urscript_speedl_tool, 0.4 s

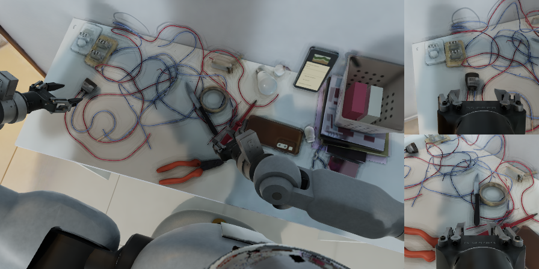R 51 897 264, -33 76 55, 86 1 51, 43. L -376 890 391, 39 76 51, 81 -2 -59, 71. Camera 971, 0 96 28, 100 0 0

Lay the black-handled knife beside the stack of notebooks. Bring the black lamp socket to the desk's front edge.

speedl(in_tool([0.004, 0.001, -0.001, -0.01, 0.00, -0.02]), a=5) # right
rq_move(150) # right
speedl(in_tool([-0.001, -0.005, 0.000, 0.01, 0.00, -0.01]), a=5) # left
rq_move(76) # left
